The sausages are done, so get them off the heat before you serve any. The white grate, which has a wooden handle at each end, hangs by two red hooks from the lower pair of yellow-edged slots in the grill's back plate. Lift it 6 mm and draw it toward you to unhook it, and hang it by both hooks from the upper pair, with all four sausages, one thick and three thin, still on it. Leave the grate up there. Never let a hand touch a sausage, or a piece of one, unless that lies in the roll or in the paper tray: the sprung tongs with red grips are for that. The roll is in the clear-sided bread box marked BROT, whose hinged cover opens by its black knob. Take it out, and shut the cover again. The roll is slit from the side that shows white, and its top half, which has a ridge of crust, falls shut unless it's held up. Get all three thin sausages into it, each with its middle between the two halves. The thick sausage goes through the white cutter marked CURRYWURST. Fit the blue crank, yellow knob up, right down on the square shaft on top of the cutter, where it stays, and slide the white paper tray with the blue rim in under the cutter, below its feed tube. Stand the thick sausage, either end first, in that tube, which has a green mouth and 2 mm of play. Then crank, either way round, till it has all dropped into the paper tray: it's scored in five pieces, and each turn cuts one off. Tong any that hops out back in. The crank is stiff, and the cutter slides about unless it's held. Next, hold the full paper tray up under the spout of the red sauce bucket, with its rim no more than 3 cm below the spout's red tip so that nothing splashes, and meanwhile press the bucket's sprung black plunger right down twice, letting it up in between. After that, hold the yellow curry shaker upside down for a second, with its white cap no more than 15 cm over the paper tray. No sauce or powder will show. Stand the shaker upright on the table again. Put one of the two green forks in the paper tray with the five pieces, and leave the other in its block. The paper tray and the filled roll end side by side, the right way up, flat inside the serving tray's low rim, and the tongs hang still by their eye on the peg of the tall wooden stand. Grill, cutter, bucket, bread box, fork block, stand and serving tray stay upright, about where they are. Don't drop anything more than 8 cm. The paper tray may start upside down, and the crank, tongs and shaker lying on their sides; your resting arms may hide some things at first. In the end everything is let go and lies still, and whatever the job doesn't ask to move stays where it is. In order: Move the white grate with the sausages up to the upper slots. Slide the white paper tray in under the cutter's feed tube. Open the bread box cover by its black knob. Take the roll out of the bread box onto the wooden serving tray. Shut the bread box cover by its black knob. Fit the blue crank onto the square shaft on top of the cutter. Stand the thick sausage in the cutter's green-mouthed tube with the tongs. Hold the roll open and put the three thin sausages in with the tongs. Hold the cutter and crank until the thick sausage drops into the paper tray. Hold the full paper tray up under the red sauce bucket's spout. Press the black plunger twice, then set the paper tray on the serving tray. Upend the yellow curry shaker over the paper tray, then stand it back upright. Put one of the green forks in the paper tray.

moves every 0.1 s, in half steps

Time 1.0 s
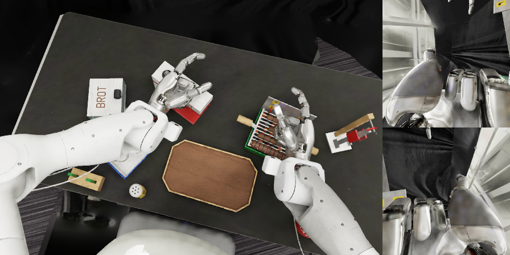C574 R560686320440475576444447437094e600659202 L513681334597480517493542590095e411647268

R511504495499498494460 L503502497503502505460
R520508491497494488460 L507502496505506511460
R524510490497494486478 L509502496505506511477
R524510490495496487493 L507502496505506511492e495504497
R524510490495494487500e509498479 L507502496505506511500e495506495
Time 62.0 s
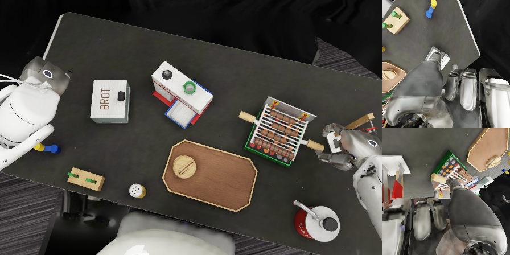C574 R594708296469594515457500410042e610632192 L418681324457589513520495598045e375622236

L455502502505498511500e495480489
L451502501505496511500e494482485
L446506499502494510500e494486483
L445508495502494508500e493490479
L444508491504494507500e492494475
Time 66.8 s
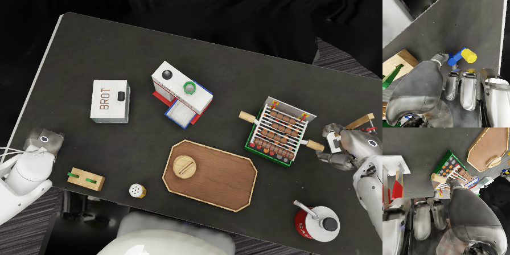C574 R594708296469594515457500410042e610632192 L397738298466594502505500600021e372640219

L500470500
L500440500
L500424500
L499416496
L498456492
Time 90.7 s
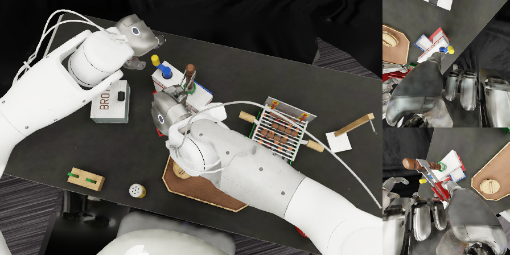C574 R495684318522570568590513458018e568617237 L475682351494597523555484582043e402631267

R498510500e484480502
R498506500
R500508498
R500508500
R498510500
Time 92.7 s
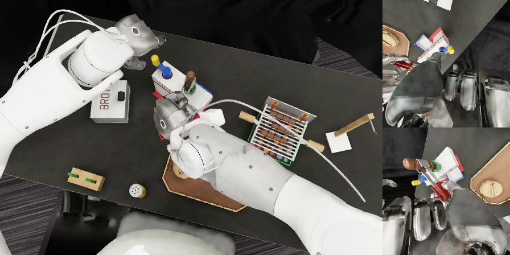C574 R495693318522570568590513458018e564617239 L475682351494597523555484582043e402631267

R498508500e490496502
R500508500
R500510500
R498510499
R498508500
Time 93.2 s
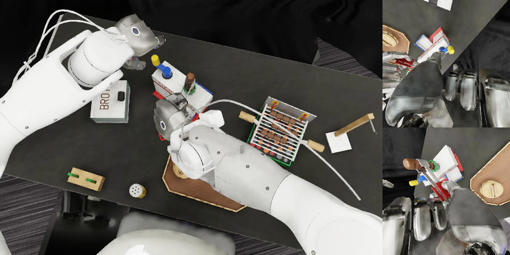C574 R494696318522570568590513458018e563617239 L475682351494597523555484582043e402631267

R500508500
R500510500
R500510500
R500508500
R500508500
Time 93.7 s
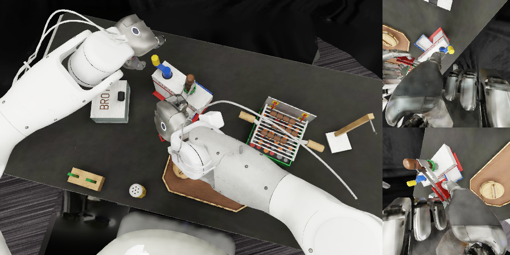C574 R494698318521570568590513458018e562619239 L475682351494597523555484582043e402631267

R500510500
R500508500
hold
hold
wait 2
R500500500502500500514
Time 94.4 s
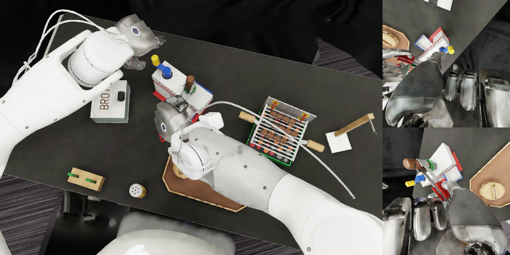C574 R494699318521570568590513458018e562620240 L475682351494597523555484582043e402631267

R500500500500500500513
R500500500500500500510
hold
hold
hold
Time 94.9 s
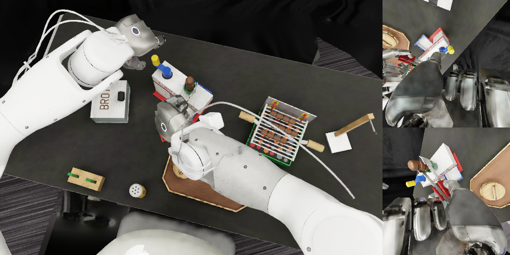C574 R495699319522570568590513458025e562620240 L475682351494597523555484582043e402631267

hold
R500466500
R500434500
R500424502
R500426500
R514444497495504512500
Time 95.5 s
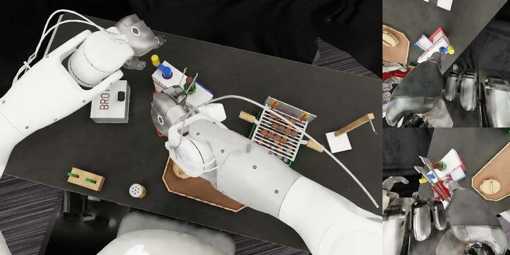C574 R495683318520571568589515458025e565611236 L475682351494597523555484582043e402631267

R525464494487506524500
R529472493486508526500
R527470493488508526500
R527468493486508528500
R527468493486508528500
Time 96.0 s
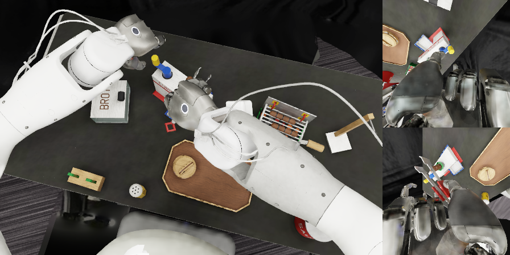C574 R502674316505582557580530449025e577611231 L475682351494597523555484582043e402631267

R516484496493504514500
R504498499
hold
hold
R495500497499500504500e502506500
R488502493495502512500e510520500
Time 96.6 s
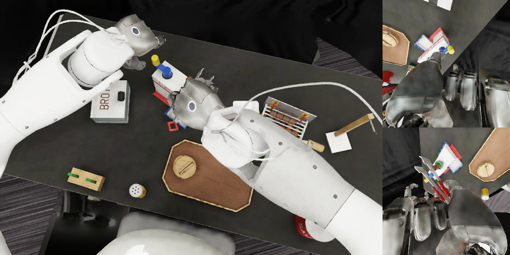C574 R502673316501584555578534447025e580614229 L475682351494597523555484582043e402631267

R483504490491504523500e518538500
R480506486488508534500e526554496
R480504484483512541500e531570491
R488500486480516546500e533582484
R505500488477520551500e535590473
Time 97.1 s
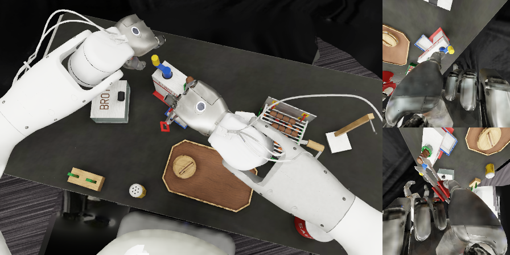C574 R498673312474586543555550433025e588631226 L475682351494597523555484582043e402631267

R525502492476524553500e536596463
R545504498476528553500e535598450
R568512500475532551500e533596439
R590522499475536549500e530590427
R606532495476536545500e526580418
